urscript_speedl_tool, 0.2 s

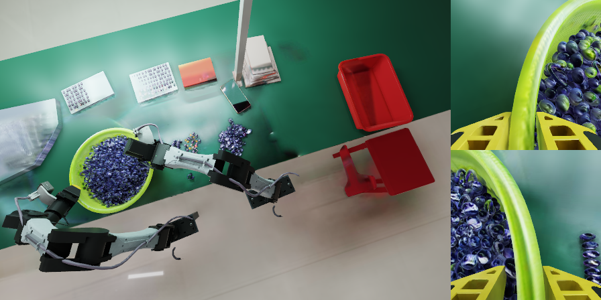R -334 859 193, -52 78 35, 82 34 46, 26. L -610 862 19, -3 72 69, 70 -48 53, 16. Camera 956, 0 98 21, 100 0 0

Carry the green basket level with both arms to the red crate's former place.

speedl(in_tool([0.006, -0.004, -0.004, 0.00, 0.02, -0.02]), a=5) # right
rq_move(255) # right
speedl(in_tool([0.007, 0.002, -0.003, 0.02, 0.00, 0.00]), a=5) # left
rq_move(255) # left
